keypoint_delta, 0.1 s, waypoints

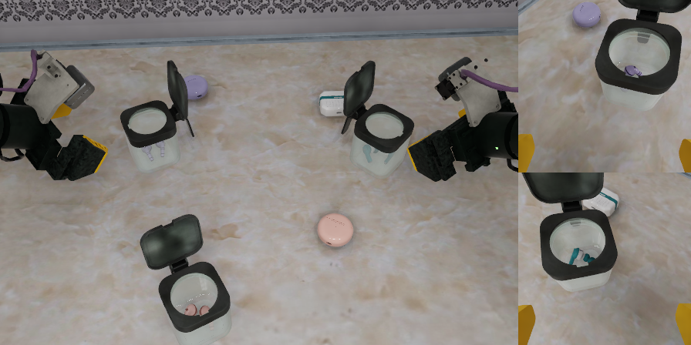R 254 588 536, -42 65 64, 80 -7 60, 93. L -257 603 554, 53 65 54, 65 9 -75, 93. Camera 703, 0 78 62, 100 0 0

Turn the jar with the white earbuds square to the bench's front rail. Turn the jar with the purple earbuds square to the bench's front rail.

R500496523489509438459528473 L508486540501501423551526456
